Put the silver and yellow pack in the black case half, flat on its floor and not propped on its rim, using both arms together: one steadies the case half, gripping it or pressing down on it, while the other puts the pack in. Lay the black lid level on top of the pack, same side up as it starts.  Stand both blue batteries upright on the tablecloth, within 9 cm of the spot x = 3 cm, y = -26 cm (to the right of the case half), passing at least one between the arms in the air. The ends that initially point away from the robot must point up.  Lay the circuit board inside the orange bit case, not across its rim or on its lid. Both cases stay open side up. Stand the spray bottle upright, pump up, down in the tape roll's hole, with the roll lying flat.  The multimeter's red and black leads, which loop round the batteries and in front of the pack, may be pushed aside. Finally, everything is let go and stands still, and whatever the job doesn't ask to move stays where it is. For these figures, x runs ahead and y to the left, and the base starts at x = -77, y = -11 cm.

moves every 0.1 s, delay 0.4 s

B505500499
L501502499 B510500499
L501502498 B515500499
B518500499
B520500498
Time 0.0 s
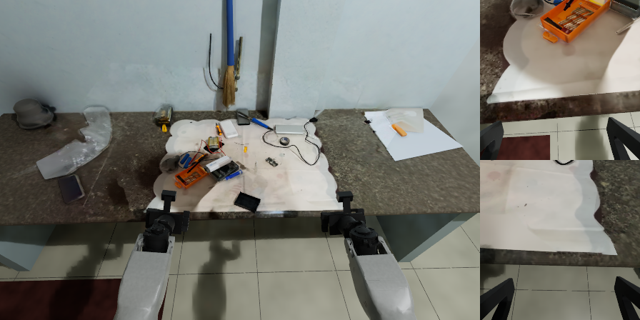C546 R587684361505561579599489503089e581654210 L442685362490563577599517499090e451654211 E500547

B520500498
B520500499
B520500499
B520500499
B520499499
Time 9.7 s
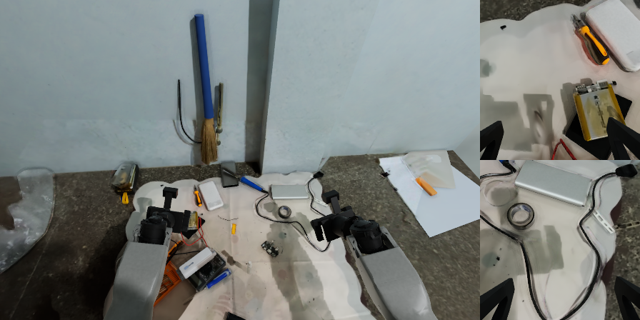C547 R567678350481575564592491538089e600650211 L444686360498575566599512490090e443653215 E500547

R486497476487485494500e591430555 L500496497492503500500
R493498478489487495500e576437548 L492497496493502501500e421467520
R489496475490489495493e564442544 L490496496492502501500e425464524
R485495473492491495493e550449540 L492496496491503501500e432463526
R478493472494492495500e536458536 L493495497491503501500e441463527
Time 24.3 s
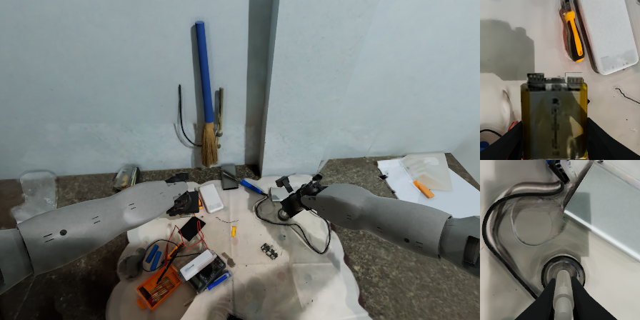C546 R544700377476591535583501556014e622604285 L453684366495594534599501512051e388596270 E500547

R499504500
R500500500
hold
hold
hold
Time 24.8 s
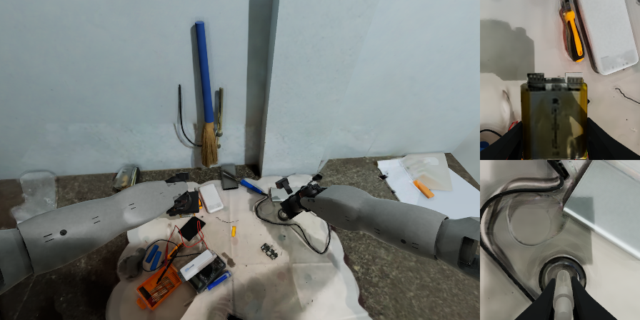C546 R544702377476591535583501556014e621605285 L454684366495594534599501512051e388596270 E500547

R500500499500500500534 L503499495501504500490
R500500499500500500534 L506499489501508500490
R502493497500500500523 L510499481501514501490
R504484496 L512500475501518502490
R506472492 L512498476501517501490
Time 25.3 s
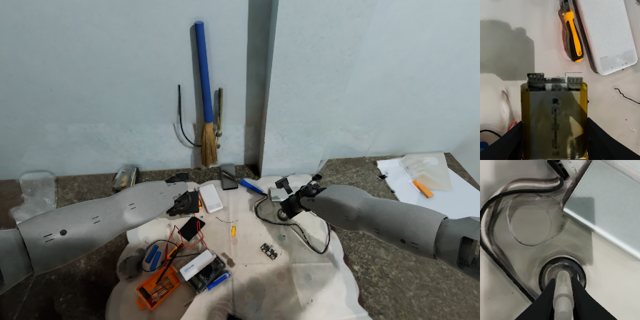C546 R544702377475590535583501556024e622605284 L454684366496594534599500511051e388595270 E500547

R511464490 L510497480501514501490
R516463492 L507496485501512501490
R511468485499503503500 L509496484501514501490
R504474475498505506500 L511496481501515501490
R501481474498504506500 L508496484501512501490
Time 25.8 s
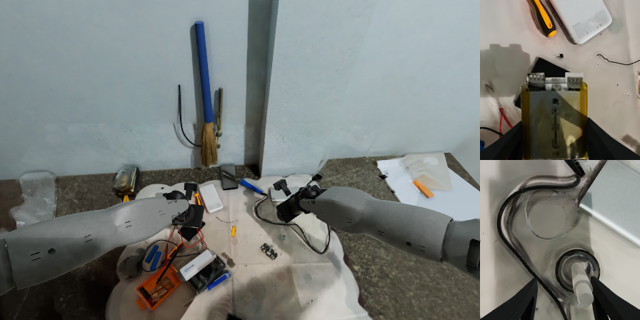C546 R543696372474591534582502558047e626603282 L460686355503593536599502485051e384594266 E500547

R499495468496506507493 L508497484501512501490
R496501465496509509493 L508498483501513502490e495500491
R493501465496508510500 L509497483501513501490e496502491
R493502463496507510500 L510499482501512500490
R494501463496509510500 L510502478500513501490
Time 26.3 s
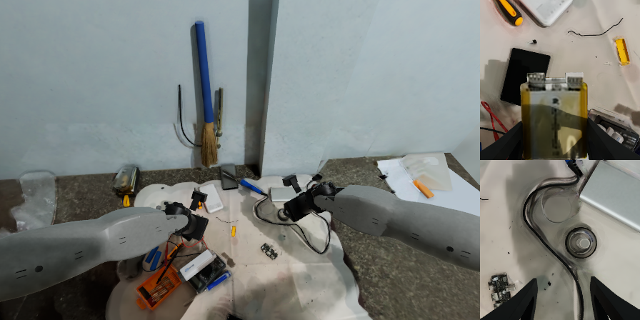C546 R545685363470589534585509551044e637600275 L465686346510593536593504463051e381592263 E500547

R495500466496509510500 L509501479500513502490
R493501464496508510491 L509498482501513501490
R493501463496508510491 L509496484502513501490e496500493
R493500464496508510495 L508495487502512501490e497501492
R494500464496508510500 L509498483501512501490
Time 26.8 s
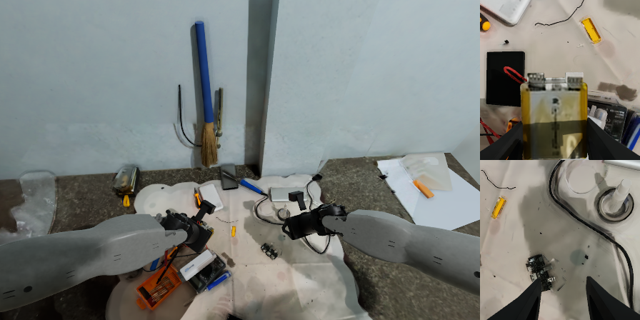C546 R540686346459585534589528537040e643603264 L470686337517592535581507442051e379591261 E500547

R494500464496509510500 L510502477500513501490
R494500465496508510500 L509501479500513501490
R493501465496508510491e508506472 L508497484501513501490
R493500464496509511491e507506470 L509494489502513502490e498502494
R492500463495509511500 L509494489502512501490e499505492
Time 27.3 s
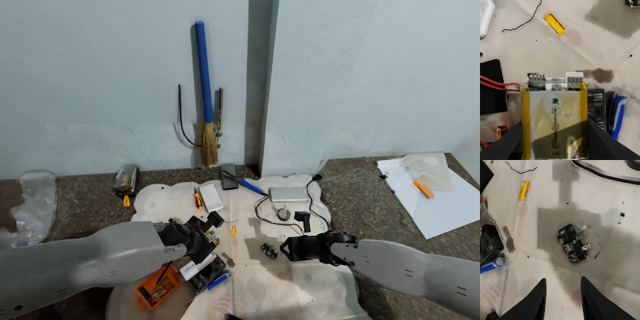C546 R536687329449579536586546522031e648606253 L475686329524591533566510425051e378591258 E500547

R492503458494508510500 L510499482501512501490
R492502461495508510500 L509505471499514501490
R493500466496508510500 L510501478500513501490
R493500465496508510491 L511496485502512500490e500504494
R493500464496509510491 L512492491504513500490e500506493
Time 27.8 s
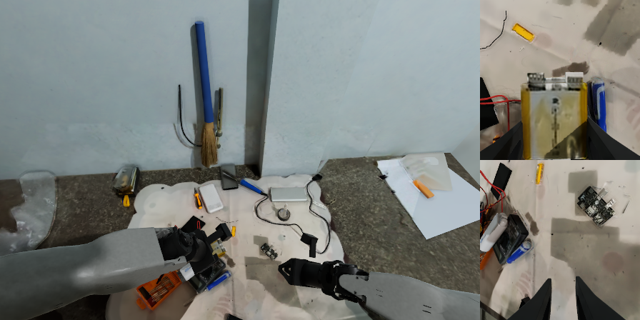C546 R532688312442572539579561506021e652609241 L480684322529591530547514413051e377591257 E500547

R492500464496508510495e502504472 L510497484502512501490
R492501462495508510500e501505471 L509505471498513501490
R492502461495509510500 L511502475500513501490
R492502462495508510500 L512496485502513501490e502507494
R492501463496508510494 L513493490503513500490e502509493
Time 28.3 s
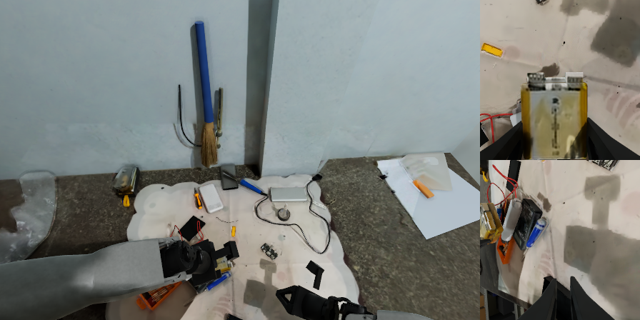C546 R528688295435563544566574491012e653610230 L484685314533591525525518405051e376592256 E500547

R491500464496509510494 L512497483502513500490
R491500466496508510500 L511504471498513501490
R487508469495507509500 L514501472499515501490
R483514475496507509500 L518497478502518501490e505510497
R477522489497504506500e476525484 L519495484504520500490e506513495
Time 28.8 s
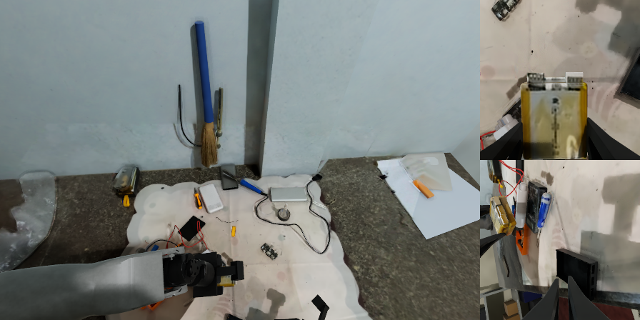C546 R524689279433554551550584478002e653614219 L488685305536591520502520402051e377593254 E500547

R477525499e474526490 L517500480503520500490e506513495
R485515505 L510507474498512500490
R488508506 L511508479498506499490
R490506507 L510509485500505500490
R495506507 L510505492501504500490e506515490
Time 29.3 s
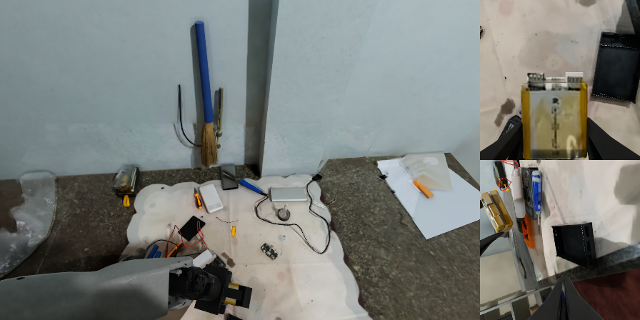C546 R518696268431549554538587469002e648619211 L493686296537592512475523406051e378596254 E500547

R498501505 L508507494e506518485
R499497503 L505512492e505517484
R500497503 L503516484
R500496503 L503512487
R500497503 L504506495
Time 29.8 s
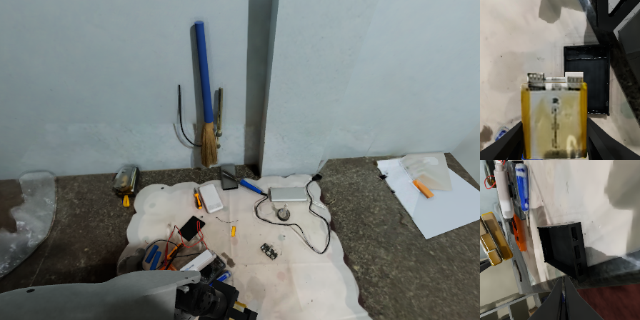C546 R513703270432550553538587468002e642626210 L497689290538592509465523409051e380601252 E500547

R500497502 L506503501
R500498501 L505504499e504508493
L505505498e504509491
L504506494
R500498500 L503504491
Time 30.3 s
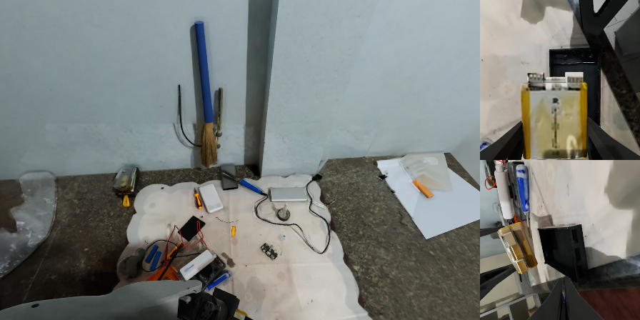C546 R513703270431549553538587468002e642626210 L497696284537593505464519409051e381606248 E500547

R500498500 L503500496
L503499499
L503498500
L503498500
L503498500
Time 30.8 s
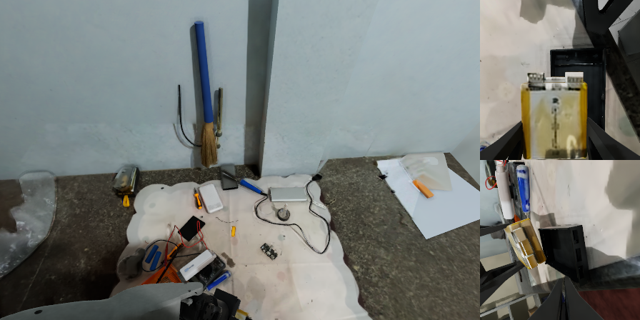C546 R513703270431549553538587468002e642626210 L497699284537593506464520409051e382608246 E500547

L502498500
L501498500
L500498500
L500498500
L500498500
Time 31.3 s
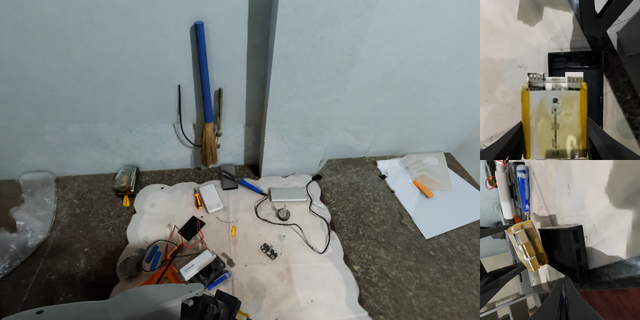C546 R513703270431549553538587468002e642626211 L498699284537593506464520409051e382608246 E500547

hold
hold
hold
L500498500
L500498500
hold
L500498500
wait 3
L500498500
hold
hold
L500498500
R499499500
R498501501
R496502502
R494503502
R495503502
R495503502501500500500
R495504502
R495503501
R496503501
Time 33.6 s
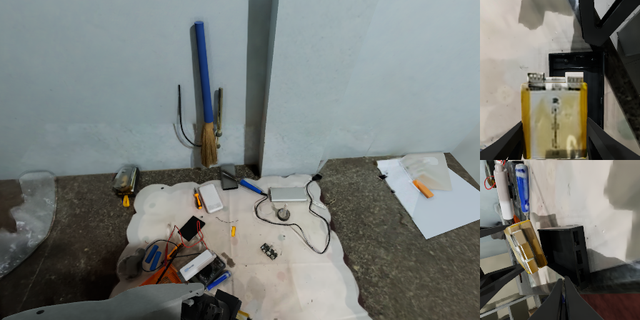C546 R511704271431549554538587469002e640627211 L498699284537593506464520409051e382608246 E500547

R497504501 L500498500
R499505500
R499505499
R499504499
R499505499
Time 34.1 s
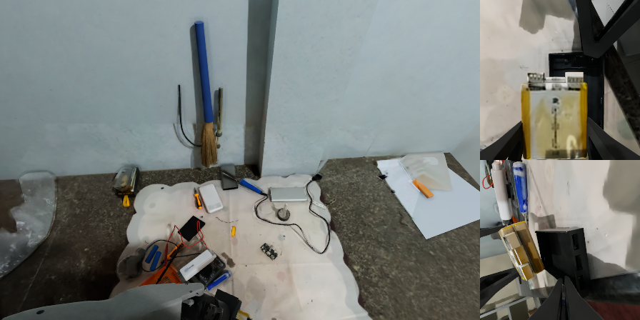C546 R510706272432549554538587469002e638629211 L498699284537593506464520409051e382608246 E500547

R500505498
R500500500
R500500500500500500500
hold
hold
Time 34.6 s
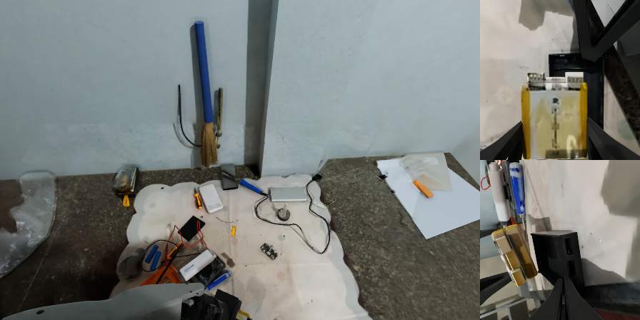C546 R509707273431547555537588471002e637630211 L498699284537593506464520409051e382608246 E500547

R501503498
R502506497
R502505498 L500498500
R503505498
R503504499
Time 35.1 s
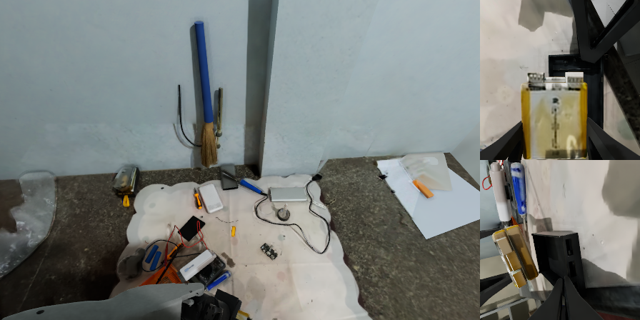C546 R509707273431546555536589471002e637630211 L498699284537593506464520409051e382608246 E500547

R502504499
R502504499
R503504499
R502504499
R502504499
R503504499
R503504499
R503504499
R502503499
R502504498
R503504499
R503504499
R502503499
R502503499
R503504499
R503504499
R502504499
R502504499
R503504498
R503504498
R502503499
R503503499
R503504499 L500500499
R503504499 L500501498
R503504499 L500503496
R502503499 L500505496
R503504499 L500505495
R503504499 L500505495
R503504498 L500506495
R503504499 L501505496500499499490e501504493
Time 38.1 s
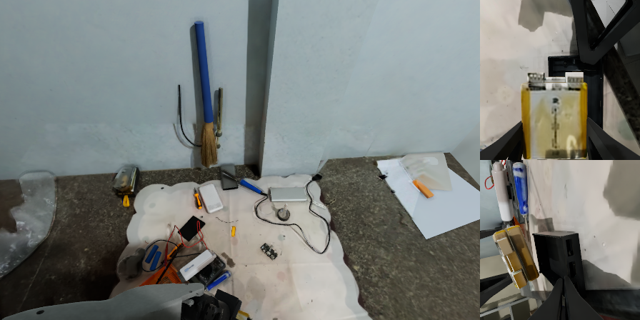C546 R509708273430545556535589472002e636630211 L498699284537593506464520409051e382608246 E500547

R503504499 L501505495e501504492
R503504499 L500506493
R502503499 L500505494
R503504499 L499503495
R503504499 L499501495
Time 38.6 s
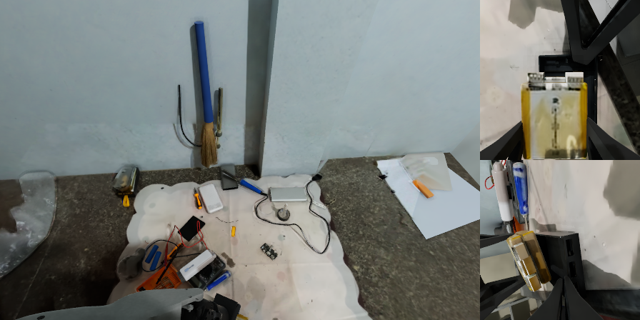C546 R508708273430545556535589472002e636630211 L498702282538592506466520408051e382610244 E500547

R502504498 L499500496
R503504499 L499501497499501500490
R503504499 L499502496498501501490
R503504499 L499505497496500502490
R503504499 L500506499494500503490
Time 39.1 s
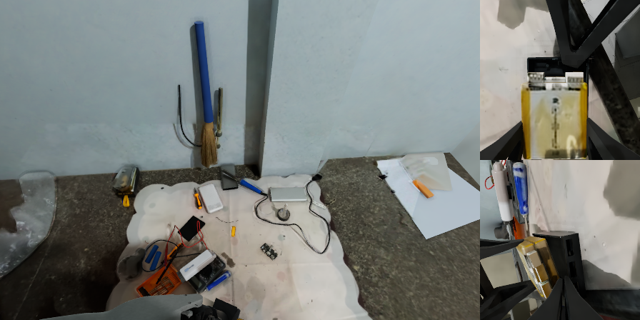C546 R508708273430545556535589472002e636630211 L497704280538592506466520408051e383611243 E500547

R502504499 L500507499491500504490
R503503499 L501506499489500504490
R503504498 L501506500490500504490
R503504498 L501505502491501504490
R503504499 L501502501494500502490
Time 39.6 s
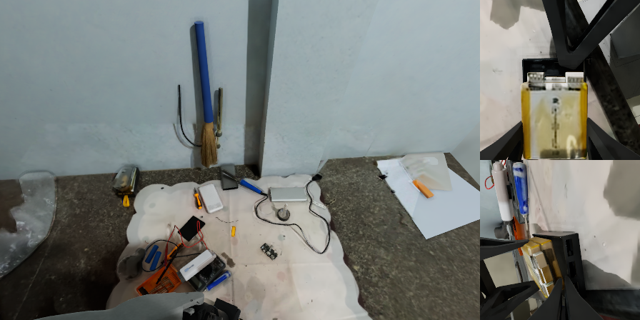C546 R508708273430545556535589472002e636630211 L497705279536593501465515408051e384611244 E500547

R503503499 Le503502499
R503503499
R503503499 L500501497
R503503499 L500501498
R503503499 L499501498
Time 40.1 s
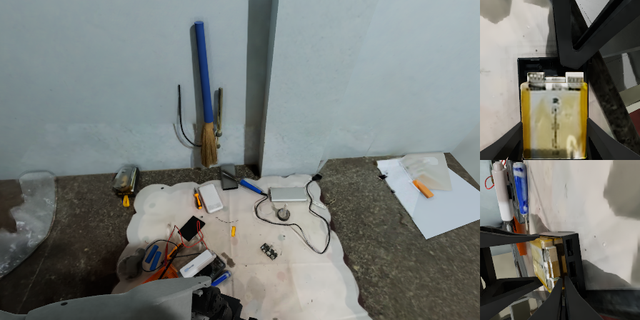C546 R508708273430545556535589472002e636630211 L498707280531594488465500406051e388613249 E500547

R503504499
R503503499
R503503498 L500500499500500500514
R503503499 L500500499500500500514
R503503499 L500500499500500500511
R503503499 L501500503
R503504499 L501500503
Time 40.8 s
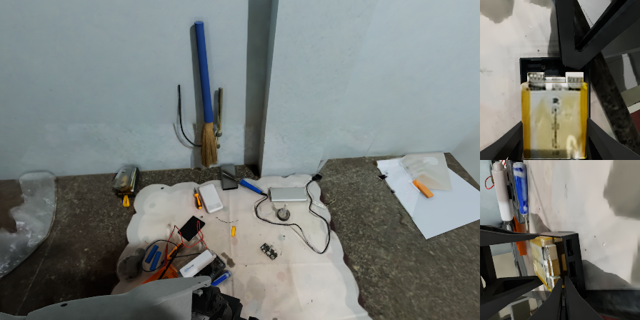C546 R508708273430545556535589472002e636630211 L498707280531594488465499406053e388614248 E500547

R503504499 L501500503
R503503499 L501495503
R502503499 L501490503
R503504499 L498476506
R503503499 L494464507
R503503499 L492471507
R503500498 L487475519502497501500
R504497498 L483475521501495501500
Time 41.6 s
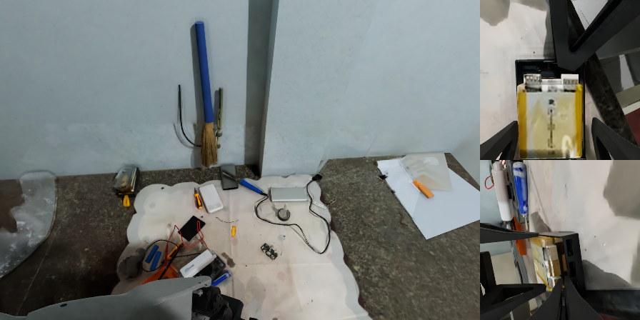C546 R508708273430545556535589472002e636630211 L499705278532594486464499407063e387613248 E500547

R503496498 L483476520501495500500
R509484495 L481484526501490501500
R517473494 L480490531501485501500
R516476495 L486494523501488500500
R518481500503498500500 L482498522500488501500
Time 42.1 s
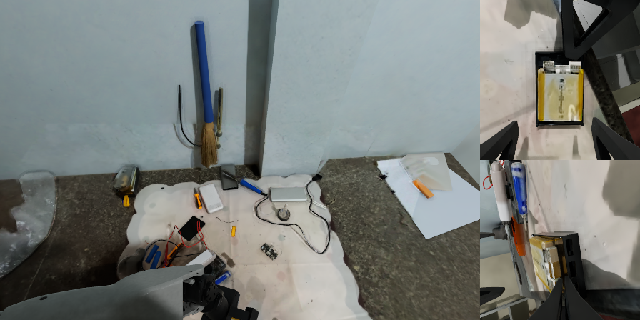C546 R508708273431547555537588471002e638629211 L494693284532594488468499405063e383608248 E500547

R521480504506496499500 L481500524499486501500
R516478504506496500500 L483499525501487501500
R510481506509493500505 L481498527501487501500
R509487508512490499505 L481497528500485501500
R506489509510492499500e506492503 L483498524500487501500
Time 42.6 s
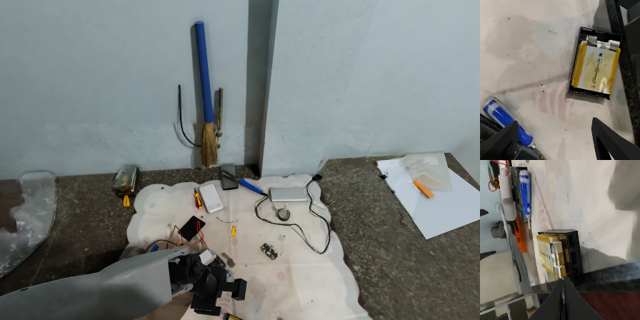C546 R517701271430547554539588473002e645623211 L488690297535594496490499400063e380605246 E500547

R506490510510492499500e505493503 L482499524500487501500
R505489510512490499500 L481498528500485501500
R503492505509491499500 L482499525500488501500
R506491510510492499506 L484498526501488501496
R505487512512490499506 L483497529500485500500
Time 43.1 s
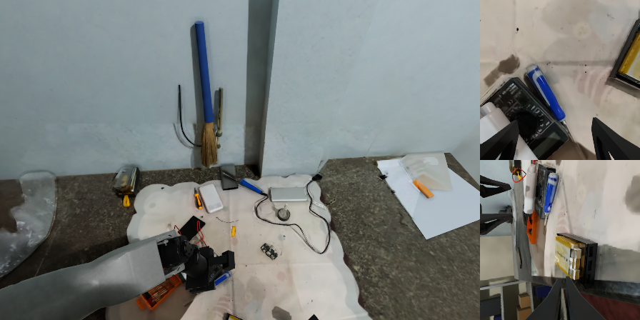C546 R521694276424539552543590494004e650618214 L481689311534594504513500401063e380605245 E500547

R505489510510492499500 L485498524500488500500
R506490510510492499500 L486498524500488501500
R505490509512489499500 L484498528500485501500
R504490508510491499500 L488498524500488500500
R505490512510492499506 L487498524501488500500
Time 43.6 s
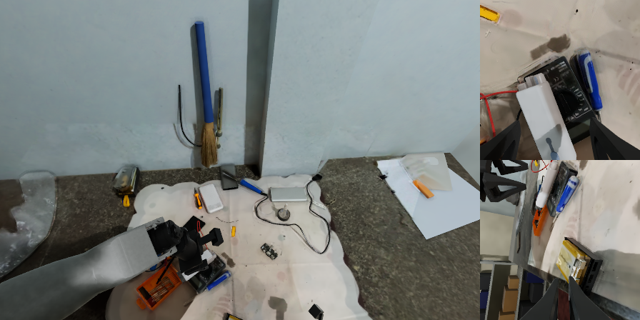C546 R523692279418534546545588516009e652615217 L471688325532594513536501407060e380607244 E500547

R504488511512490499506 L485498527500485500500
R504490509510491499500 L487499523500488500500
R505490509510491499500 L488499524500488500500e505501508
R505490509512489499500 L485497528500485500500e506501510
R504490508510491499500 L486497524500488501500
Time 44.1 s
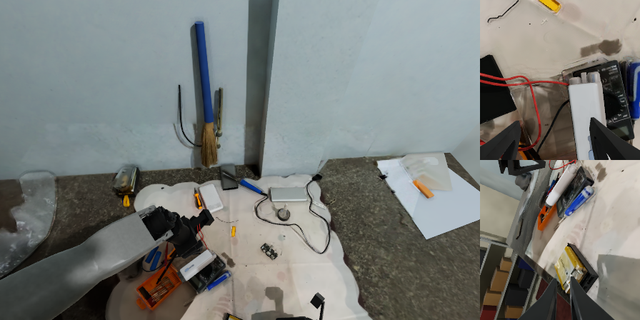C546 R525690283412528537543581539014e653613221 L463688339527594521558501418060e383610244 E500547

R506490511510491499507 L487494530501487501500
R506488511513488499507 L487497531500483500500
R507488513515487498506 L491507531501489500500
R508488514514488498500e501495507 L496516530502496501500
R505489510510492499500e500497504 L502516517
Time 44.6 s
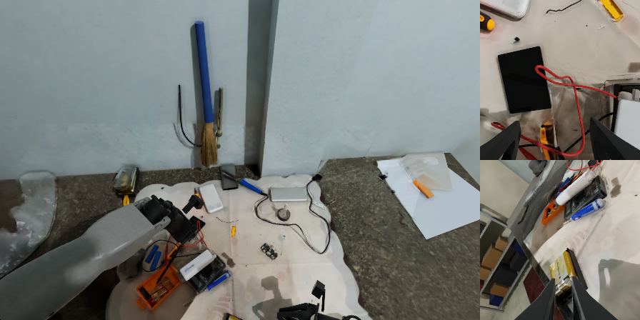C546 R527687287407525528537572559017e654611226 L457690350522594526575501434060e387613247 E500547

R505490509510491499500 L507514509500500499517e507495516
R504492503512487498500 L507515507500500499517e505493515
R507490510515486498507 L501510511501499501520
R508485519517487498507 L499500517503499501511
R507485518516487498507 L502497509502500500506
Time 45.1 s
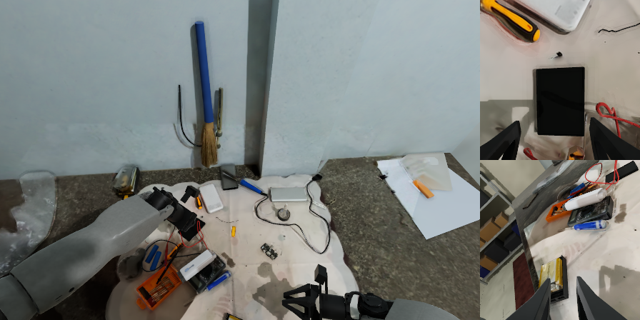C546 R531684293404524516527555579023e654609230 L455698359520594528581500442066e391614255 E500547

R506486514515486498500 L503496504e497489508
R506487513515486498505 L500496502e494486509
R506488513514488499500 L497492505
R504490508509492500500 L492489510
R503492506508493499500 L494491507
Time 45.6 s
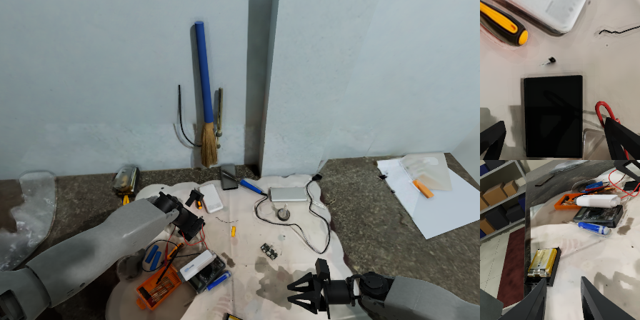C546 R535681299404527499508531595032e654607236 L457704361519594528582500442085e393613258 E500547

R502492504508492499500 L498497500e495488506
R502492504507492499500 Le495487508
R502492505507493500500 L499496502
R500493502505495500500e498501501 L498493506
R500493502504495500505 L500497501
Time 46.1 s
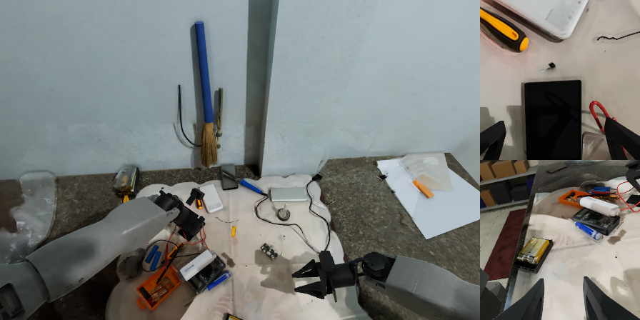C546 R539678303405531491495513599034e654606240 L456703362519594528582501443085e392610260 E500547

R500494501505494500505 L500502497
R500498497504494499500 L500502496e496487508
R499497498502497500500 L501500498e497488507
R499495498 L498493505
R499495497 L499493506
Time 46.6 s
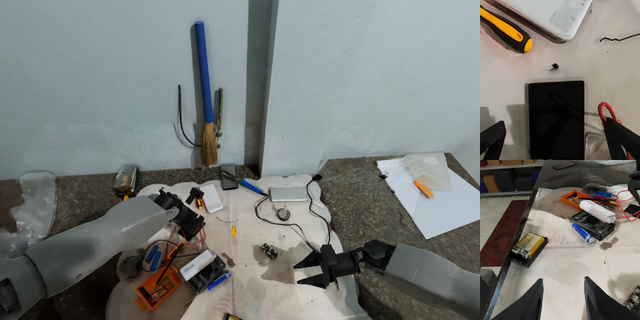C546 R540676307407533487487503599038e654606242 L456702363519594529582501443085e391608262 E500547

R499496497 L500501497
R499496497 L501504494
R499497498 L500503495
R499497499
R500497499 L500497501
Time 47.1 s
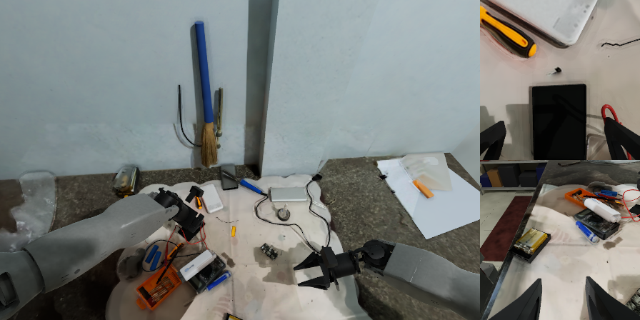C546 R540676307407534485485502599038e653606242 L456700364519594530582502443085e391606264 E500547

R500498500
hold
hold
R500498500
hold
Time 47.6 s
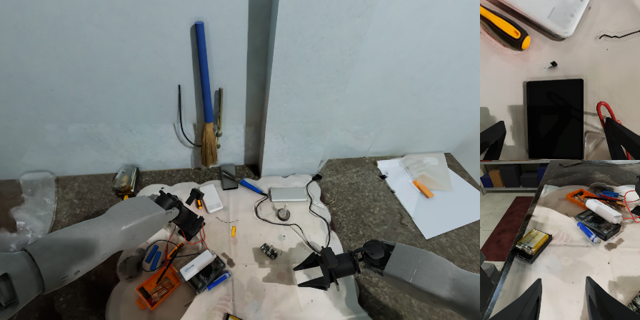C546 R540676306407533485484502599038e653606242 L456702362519594529582501443085e390605264 E500547

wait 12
L498497498
L496496496
L493496493500499500492
L490496493500499500492
L493499493499500500481e492488501
L495501496499500500486e495488505
L498503502500500500490
L500500510
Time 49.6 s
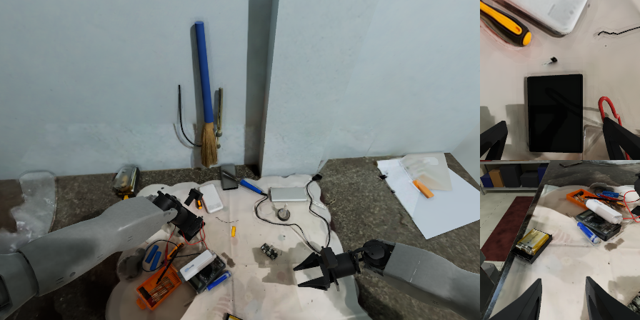C546 R540676306407533485484502599038e653606242 L454701360519594529582501443077e389604263 E500547

L500504506
L502503502
L506503502500501500509
L506504502500501500509e504495508
L505506501500500500505e504495509
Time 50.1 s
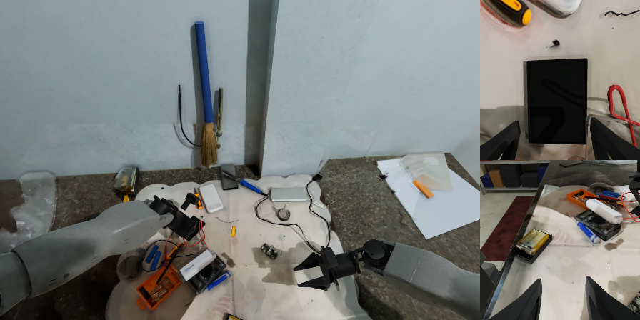C546 R540676306407533485484502599038e653606242 L451704359518594529583501444061e387602263 E500547

L504503503
L504497509502500499509
L503498506501500499509
L503499503500500500506
L503499502
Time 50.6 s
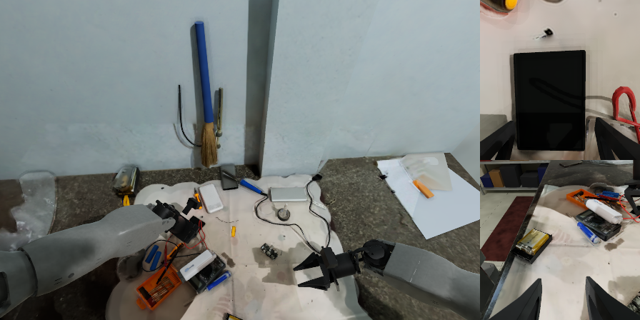C546 R540676306407533485484502599038e653606242 L453708357518594527582500443069e389602264 E500547

L504498501
L503498501
L503498500
L502498501
L501498501
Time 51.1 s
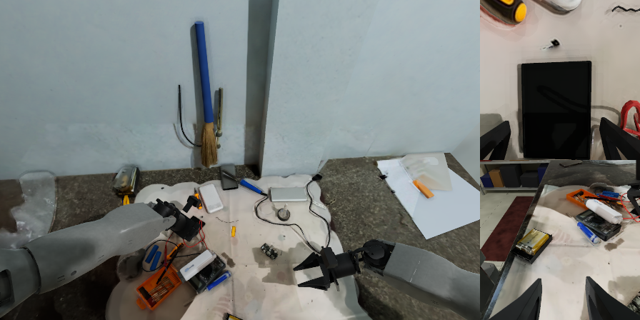C546 R540676306407533485484502599038e653606242 L453708359519594529583501444077e389603265 E500547

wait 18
L501500500
L501502501
L502506503
L504508503
L505507502
L505505501
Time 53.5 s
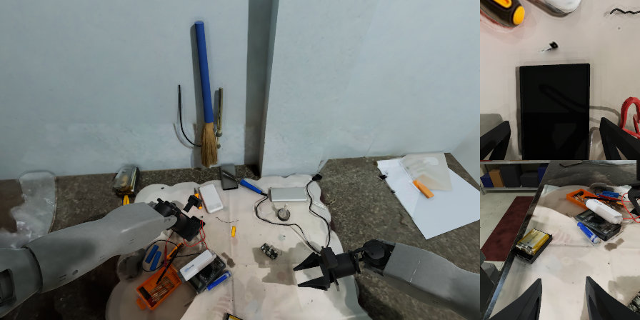C546 R540676306407533485484502599039e653606242 L453709360518594528583501444077e390603266 E500547

L502503500500501499471e502496505
L501502499500501500471e500495504
L500499499500500500484
L501499500500500500489
L501500499500500500489
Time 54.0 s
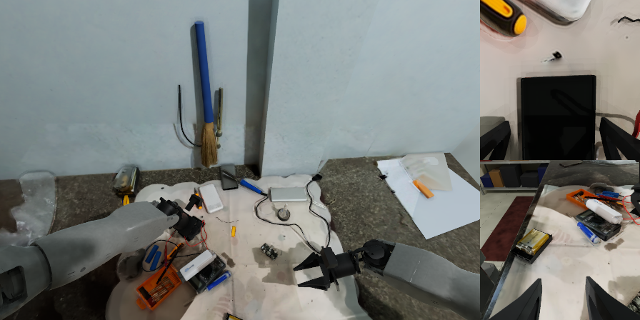C546 R540676306407533485484502599038e653606242 L454711361519594529582501443065e392604267 E500547

L501500499500500500489
L500495501
L499491504
L496474505
L496459506
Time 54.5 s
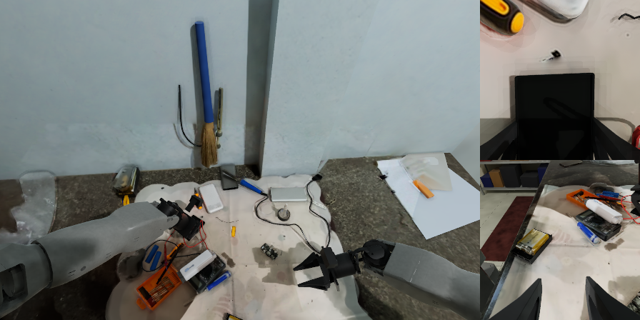C546 R540676306407533485484502599039e653606242 L454711362519594529582501443061e391602268 E500547

L495443506
L491437506
L497450491501505500490
L505465479501511500490
L509484468500515501490
L511497463499516501490e488483494
